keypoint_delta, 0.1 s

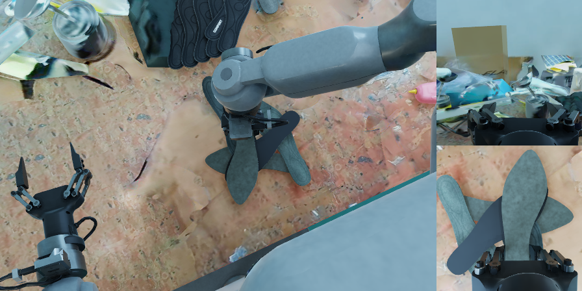R 63 1108 287, 10 99 -5, -99 10 -7, 42. L -306 850 187, -30 24 92, 95 2 30, 89. Camera 1130, 0 97 23, 100 0 0

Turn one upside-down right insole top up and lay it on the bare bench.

R500497500477503499522498502 L500500500504500501496500499
